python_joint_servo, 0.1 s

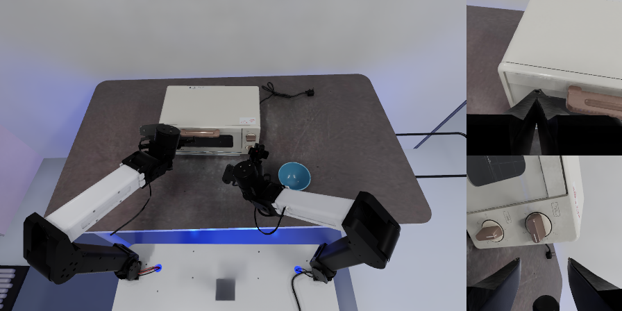R joints 52 84 43 17 54 -57, 345 -100 179, 96 -8 -27, 24 -26 94, 43. L joints -29 80 59 -15 -32 -21, 391 185 214, 86 12 -49, 15 -99 1, 0. Camera -108 -38 865, 54 1 -84, 0 -100 -2
right.servo_j([0.909, 1.459, 0.757, 0.303, 0.946, -0.989])
right.gripper.move(0.043)
left.servo_j([-0.510, 1.389, 1.035, -0.258, -0.553, -0.374])
left.gripper.move(0.000)

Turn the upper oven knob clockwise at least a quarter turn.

right.servo_j([0.897, 1.493, 0.696, 0.503, 0.935, -1.151])
left.servo_j([-0.528, 1.371, 1.039, -0.322, -0.559, -0.382])
